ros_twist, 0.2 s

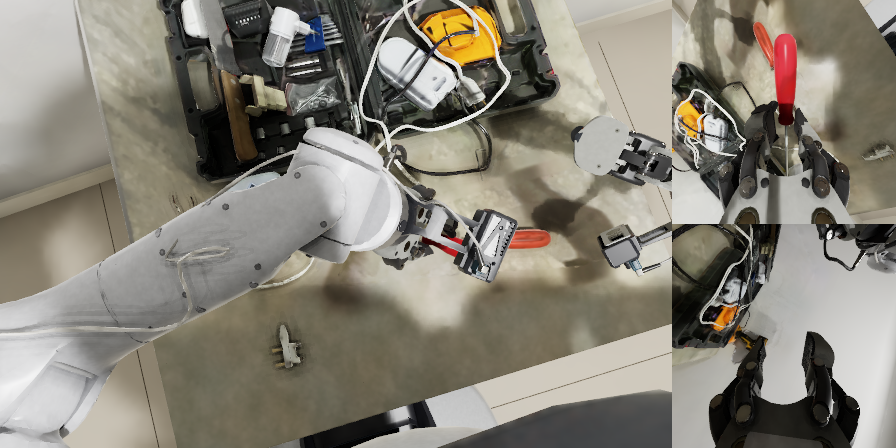R 350 -311 207, 66 74 -14, -29 42 86, 51. L 299 -130 126, -14 -49 -86, -76 61 -22, 21. Camera 224 11 814, 17 -5 -98, -28 -96 0

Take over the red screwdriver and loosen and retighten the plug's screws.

right_twist: {linear: {x: -0.056, y: 0.128, z: -0.023}, angular: {x: 0.00, y: -0.01, z: -0.01}}
right_gripper: {position: 0.051}
left_twist: {linear: {x: 0.159, y: 0.065, z: 0.110}, angular: {x: -0.57, y: -0.40, z: -0.07}}
left_gripper: {position: 0.000}
